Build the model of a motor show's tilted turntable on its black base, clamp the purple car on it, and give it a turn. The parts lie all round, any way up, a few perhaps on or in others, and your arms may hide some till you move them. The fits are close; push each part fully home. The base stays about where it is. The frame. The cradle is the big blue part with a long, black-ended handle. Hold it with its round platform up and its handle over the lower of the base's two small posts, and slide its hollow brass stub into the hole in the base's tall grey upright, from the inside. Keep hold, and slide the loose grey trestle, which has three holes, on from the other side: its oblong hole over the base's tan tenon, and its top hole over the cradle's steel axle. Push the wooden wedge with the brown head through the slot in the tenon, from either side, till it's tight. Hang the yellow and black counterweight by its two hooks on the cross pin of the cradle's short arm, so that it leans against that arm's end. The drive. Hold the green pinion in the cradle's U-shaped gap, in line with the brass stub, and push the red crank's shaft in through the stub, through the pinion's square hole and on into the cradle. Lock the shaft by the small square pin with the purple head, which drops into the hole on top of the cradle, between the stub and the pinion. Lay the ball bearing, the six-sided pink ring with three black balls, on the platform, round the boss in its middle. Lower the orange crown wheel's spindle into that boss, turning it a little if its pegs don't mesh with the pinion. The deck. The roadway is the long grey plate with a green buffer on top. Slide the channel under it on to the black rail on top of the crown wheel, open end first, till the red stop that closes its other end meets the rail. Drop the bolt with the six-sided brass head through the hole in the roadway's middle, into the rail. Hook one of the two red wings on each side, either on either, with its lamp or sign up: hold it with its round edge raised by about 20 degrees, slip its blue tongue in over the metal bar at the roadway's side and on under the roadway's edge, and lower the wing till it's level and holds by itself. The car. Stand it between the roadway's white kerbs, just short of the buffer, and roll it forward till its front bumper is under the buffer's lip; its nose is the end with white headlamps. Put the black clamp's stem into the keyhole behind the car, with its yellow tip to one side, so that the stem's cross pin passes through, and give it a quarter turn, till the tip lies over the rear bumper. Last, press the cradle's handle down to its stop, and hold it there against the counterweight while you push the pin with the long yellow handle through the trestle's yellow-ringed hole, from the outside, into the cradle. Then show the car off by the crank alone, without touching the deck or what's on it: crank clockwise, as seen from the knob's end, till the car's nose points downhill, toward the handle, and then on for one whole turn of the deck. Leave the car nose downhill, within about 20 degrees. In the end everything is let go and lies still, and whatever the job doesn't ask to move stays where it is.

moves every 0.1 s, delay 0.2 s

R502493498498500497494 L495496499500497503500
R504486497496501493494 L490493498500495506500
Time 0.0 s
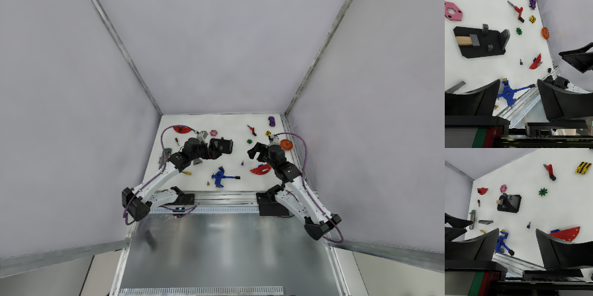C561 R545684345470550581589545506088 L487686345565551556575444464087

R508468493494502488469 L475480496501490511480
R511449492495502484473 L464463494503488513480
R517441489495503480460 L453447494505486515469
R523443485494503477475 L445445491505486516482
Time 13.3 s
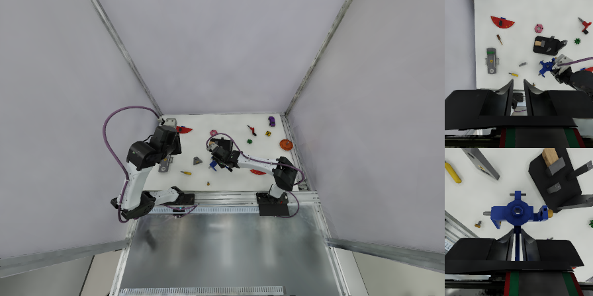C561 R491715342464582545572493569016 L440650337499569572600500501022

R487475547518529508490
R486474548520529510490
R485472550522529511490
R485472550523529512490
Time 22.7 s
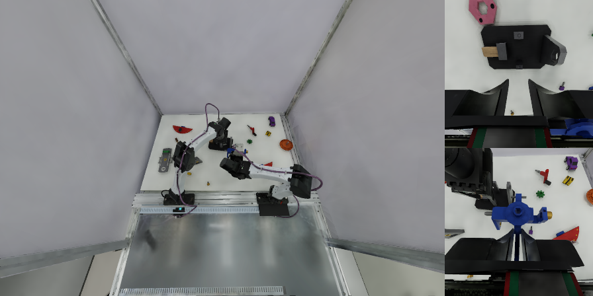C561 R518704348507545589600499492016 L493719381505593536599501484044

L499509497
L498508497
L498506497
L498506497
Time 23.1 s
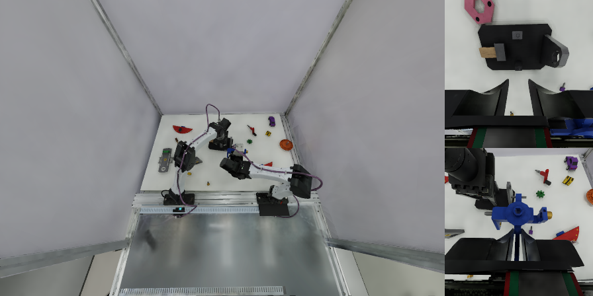C561 R518704348507545589600499492016 L493721381506593536599500483044

L498506497
L498505497
L498505497
L498503498
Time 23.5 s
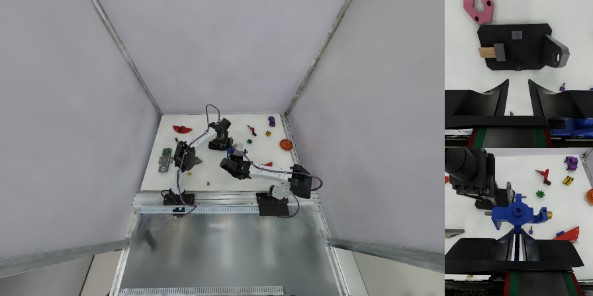C561 R518704348507545589600499492016 L493721381506593535599500483044

L498502499
hold
hold
hold
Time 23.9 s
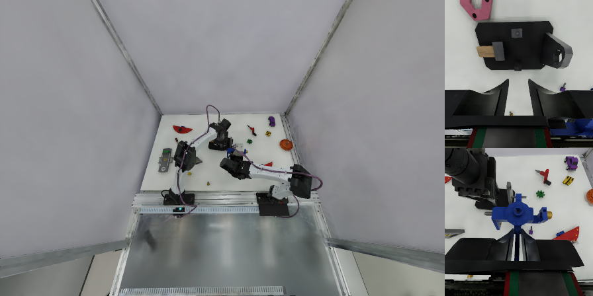C561 R518704348507545589600499492016 L493722380506594534599500484044

hold
hold
hold
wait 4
L500505503
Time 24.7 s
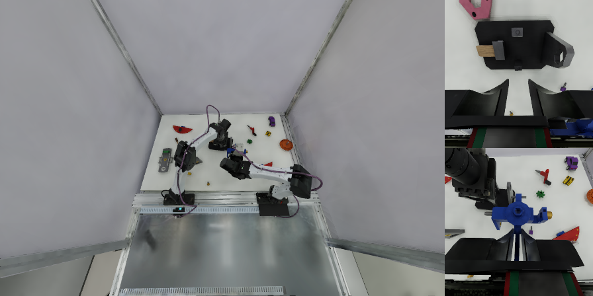C561 R518704348507545589600499492016 L493723380505594534599500484044

L501512506
L501518508
L501523511
L501523512
L501519513
L502515512503500498500
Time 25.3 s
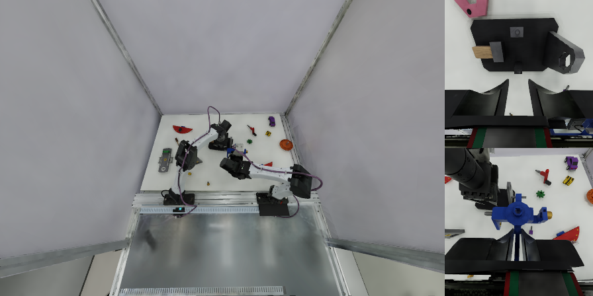C561 R518704348507545589600499492016 L493727380504595532599501484044

L503513511503500498500
L503512510503501498500
L503513510
L502511510
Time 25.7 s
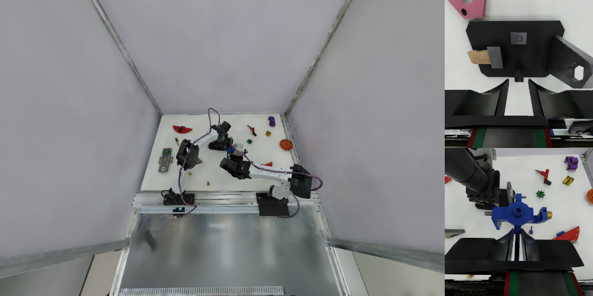C561 R518704348507545589600499492016 L493732382504595532599501485044

L501509509
L501507508
L501505507
L501504506
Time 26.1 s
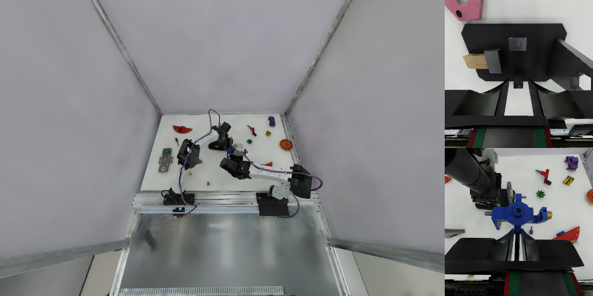C561 R518704348507545589600499492016 L493735383504595532599501486044

L501504505
L500504505501501500489
L500504505501501500489
L500503504501501500492
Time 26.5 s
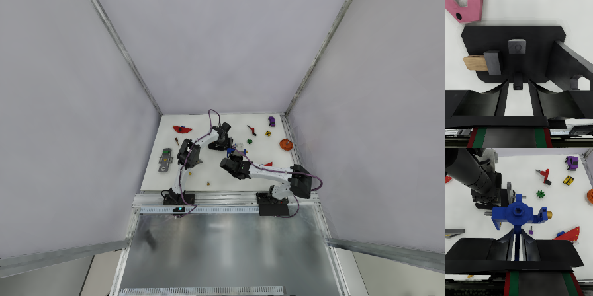C561 R518704348507545589600499492016 L494735384505594533599500486043

L500501504
L501498503
L500498501
L500499500500500500465
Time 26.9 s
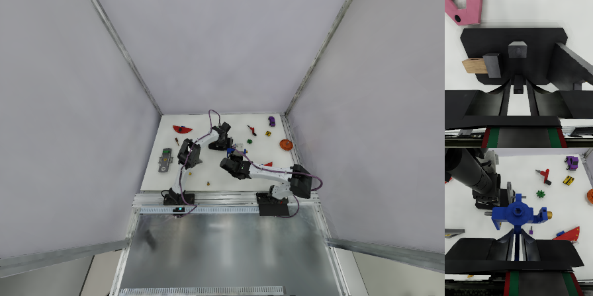C561 R518704348507545589600499492016 L493737385505594534599500485034

L500499499500500500465
L500499499500500500478
L500499499500500500483
L500499499500500500483
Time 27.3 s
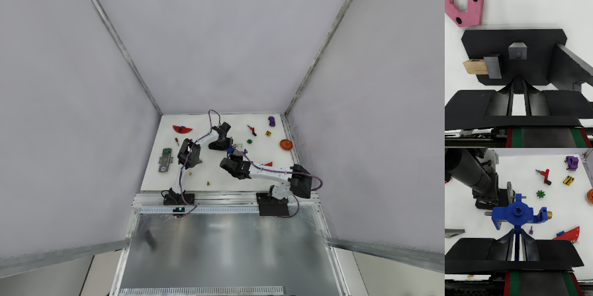C561 R518704348507545589600499492016 L493737385505594534599500485018

L500499499500500500483
L500499497
L501499495
L501499492
L500499490
L499499489
L499499487
L499499485498501501490
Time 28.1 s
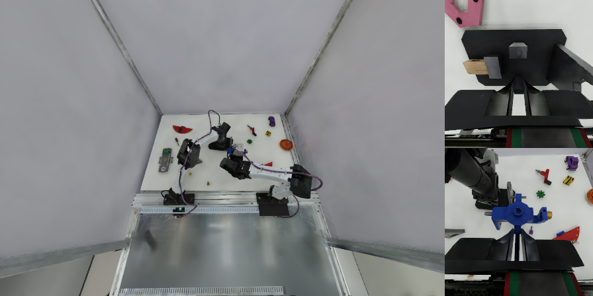C561 R518704348507545589600499492016 L493737385506593535599500485018

L499499483
L499499481497501501490
L498499479496501501490
L498499477495501502490
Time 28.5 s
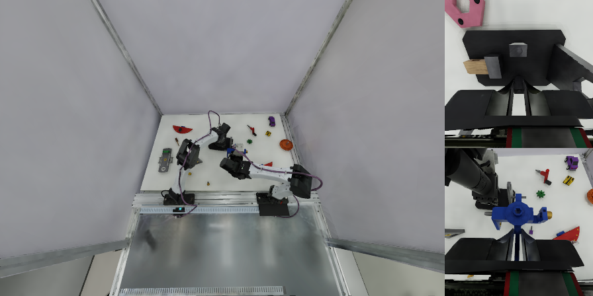C561 R518704348507545589600499492016 L493737385506592538599500485018

L498499475494501502490
L498500475494501502490
L498499475494501502490
L499499476493501502490
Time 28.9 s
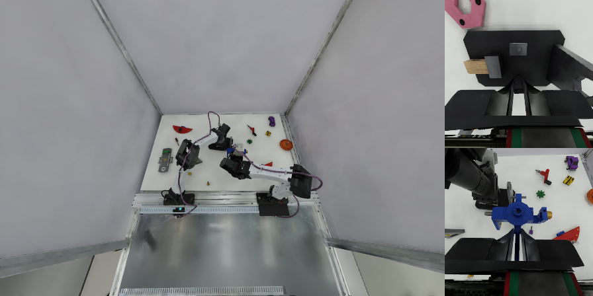C561 R518704348507545589600499492016 L493736385506592540599500485018

L499499476493501502490
L499499476493501502490
L499499476493501502490
L498499477492501502490
L498499477492501502490
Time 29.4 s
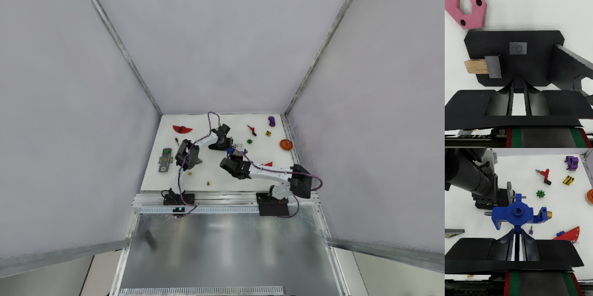C561 R518704348507545589600499492016 L493736385506591541599500485018

L498499477492501502490
L498499478492501502490
L498499479492501502490
L498500481493502502490
L497499483494502502490
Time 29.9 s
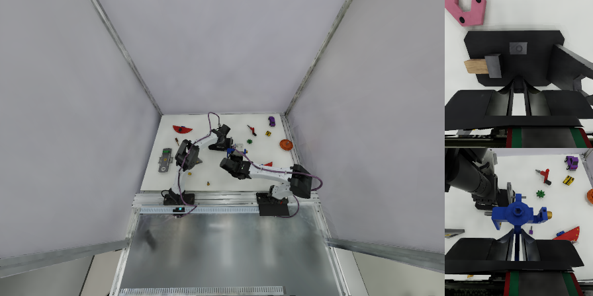C561 R518704348507545589600499492016 L493736384506591541599500485018

L497499485494502501490
L497499487495502501490
L497499489495502501490
L497499490495502501490
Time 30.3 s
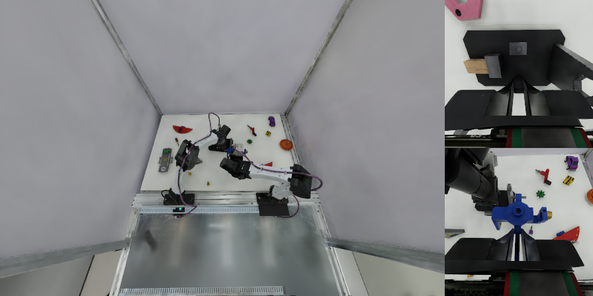C561 R518704348507545589600499492016 L494736382506592539599500486018

L497499491496502501490
L498499492496502501490
L498499493496502501490
L498499495497501501490
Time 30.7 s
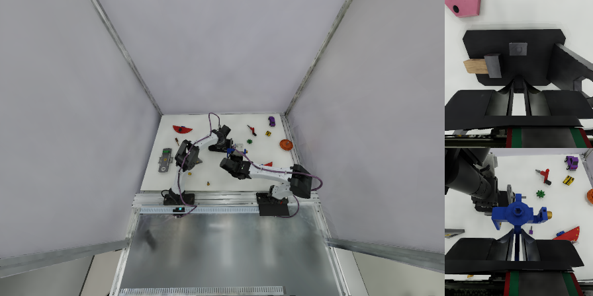C561 R518704348507545589600499492016 L493737381506592538599500486018

L498499497
L499499498
hold
hold
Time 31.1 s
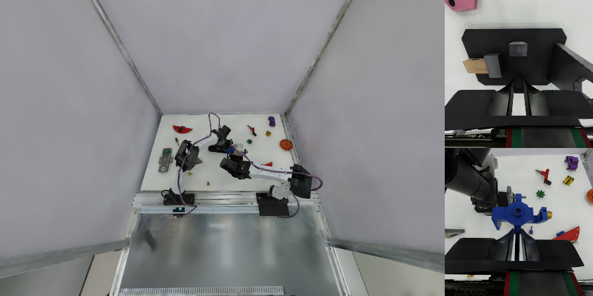C561 R518704348507545589600499492016 L493737380505593536599500485018

hold
L500499502
L500499503
L500499504
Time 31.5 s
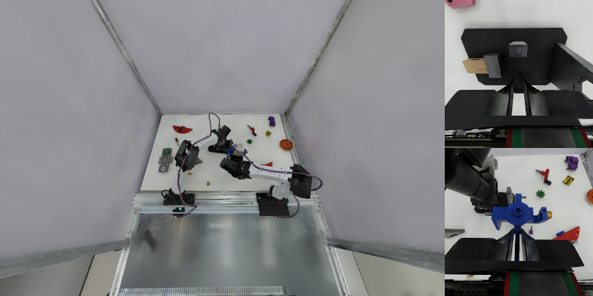C561 R518704348507545589600499492016 L493737379505594534599500485018

L500499505
L501499506
L501499506
L501499507
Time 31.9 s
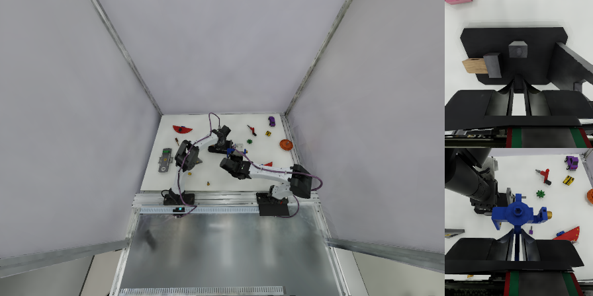C561 R518704348507545589600499492016 L493737378505594533599500484018

L501499507
L501499507
L501499504502500500490
L500500502501500500490
L500500502501500500531
L500500502501500500531
L500500502501500500528
L503499515506499498500
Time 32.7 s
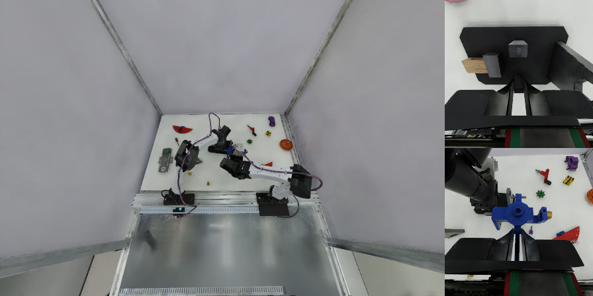C561 R518704348507545589600499492016 L492737376504595529599501483032

L504498523509498497500
L504498524509497497500
L505498522509498497500
L505492519509498497500
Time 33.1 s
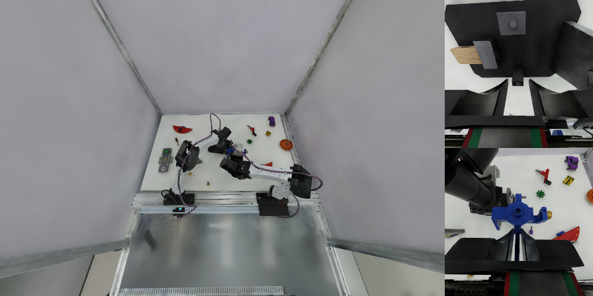C561 R518704348507545589600499492016 L492737372503597524598502481047

L503487514507498497500
L502480507505498498500
L501474502504499498500
L501464498504499498500
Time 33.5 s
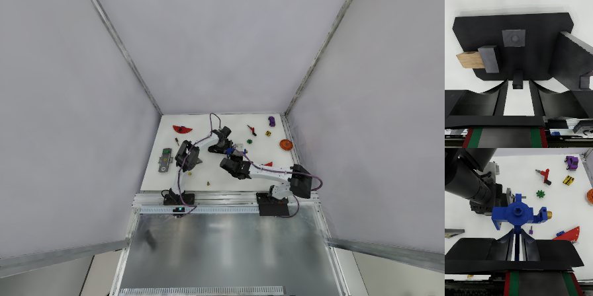C561 R518704348507545589600499492016 L492737374504596528598502482047

L500458494503500498500
L494457495501506496500
L487460498498511494500
L479465501496518492500
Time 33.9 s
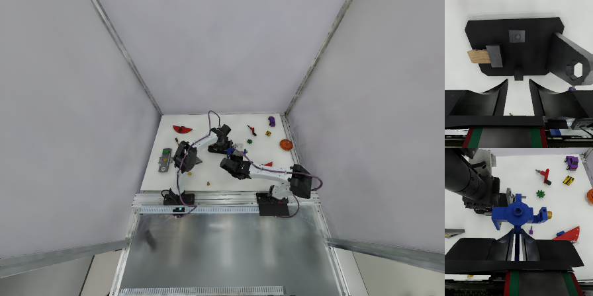C561 R518704348507545589600499492016 L492729374505595531598501482047

L472467506495522490500
L469468509497525488500
L470468509499527486500
L484474503500523488500
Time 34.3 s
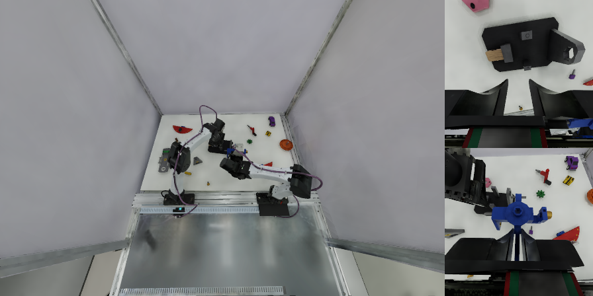C561 R518704348507545589600499492016 L484720377513595527595495470047

L486474504503523488500
L485474506504524487500
L491478503504520488500
L485475507506520487500
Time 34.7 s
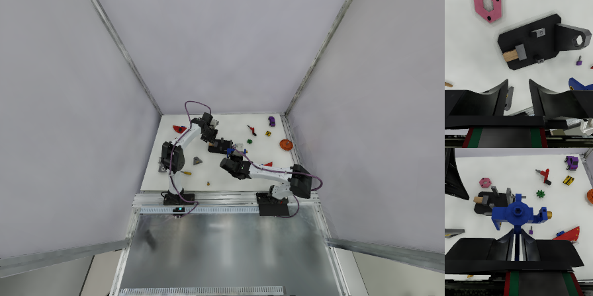C561 R518704348507545589600499492016 L474714381526594523588488454047

L481473509508521486500
R494490504 L478471511511524485500
R488480508501500500490 L477469513513525484500
R477475516502500500490 L481471511514523485500
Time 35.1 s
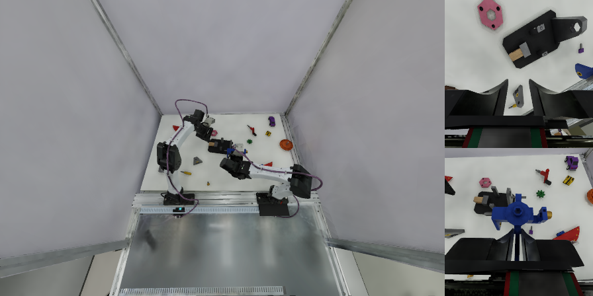C561 R518704348507545589600499492016 L466710384537590522578483440047

R467470523504501501490 L488473508514522485500
R464471526504501500490 L494475505514521486500
R465477528505502499490 L495476505515520486500
R467480531505503499490 L495475506517520486500
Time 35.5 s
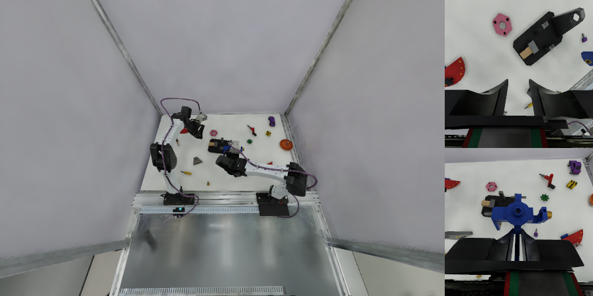C561 R510700352506544589600500493016 L456705389549584525566483427047

R476483528506503499490 L496477505515517487500
R476485530507504499490 L499479504516516488500
R475486532508504500490 L503482502516515488500
R472487535509505501490 L508485500513512489500
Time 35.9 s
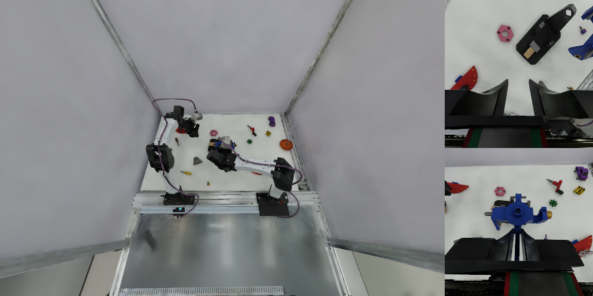C561 R499699359507544590600498494016 L450701392559576527553489416047

R472490536509505502490 L510490498509509490500
R478493533509505502490 L511494498505507492500
R481494531509505502490 L511497498502505493500
R484494528509505502490 L510499497501504493500
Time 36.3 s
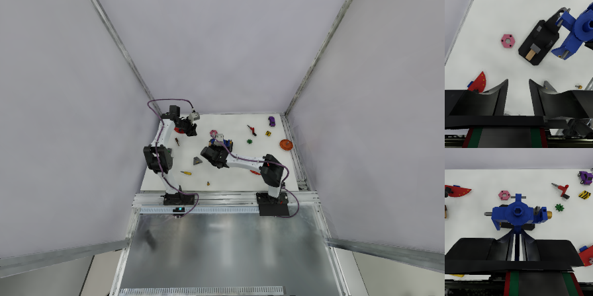C561 R490702366508541591600497492016 L449697393563571530547496412047

R485495528509505503490 L510499497501504494500
R488496526508505503490 L509499497500503494500
R490497525508505504490 L506499497500502496500
R493497522508504504490 L504498498500501497500
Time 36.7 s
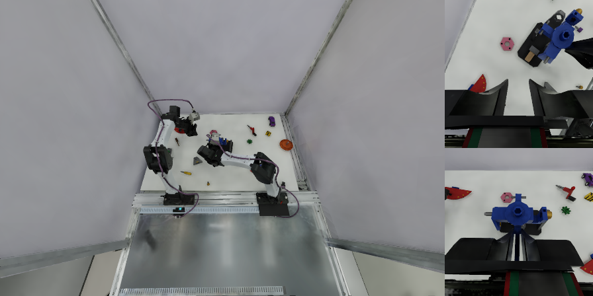C561 R485707371510538592599495491016 L451697393566569529544496410047

R494496520508504504490 L502499499
R496496518508504504490
R498500516507504503490
R502503514506504502490
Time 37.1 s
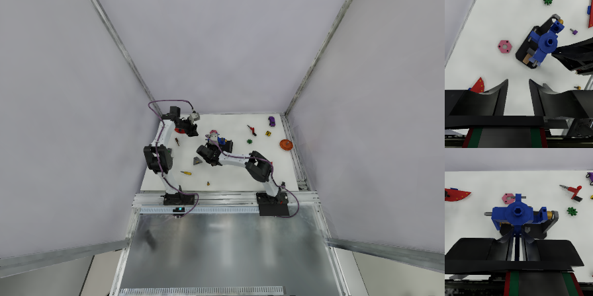C561 R483711375510536593599497490016 L452697392569567528543494410047

R504506512505504501490
R507507510504504501490
R507508509504504501490
R508507508504504501490
